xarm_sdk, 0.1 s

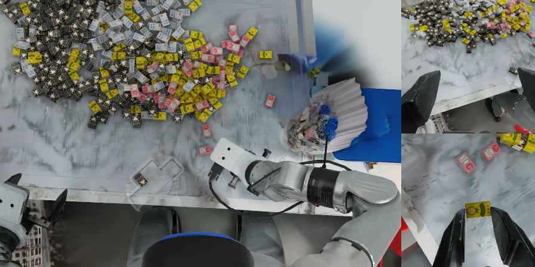R 225 -69 56, 33 32 -89, 84 -53 12, 26. L 168 285 197, 76 -31 -58, -36 -93 2, 82. Camera 97 5 1076, 18 0 -98, -2 -100 0
right.set_servo_cartesian([224.7, -69.0, 55.6, 172.1, -26.2, 61.1])
right.set_gripper_position(271)
left.set_servo_cartesian([167.7, 284.8, 196.5, 178.0, -54.7, -19.5])
left.set_gripper_position(850)

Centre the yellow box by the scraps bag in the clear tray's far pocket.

right.set_servo_cartesian([215.8, -11.5, 54.5, 169.0, -25.5, 85.1])
right.set_gripper_position(165)
left.set_servo_cartesian([167.8, 284.7, 196.7, 178.0, -54.8, -19.5])
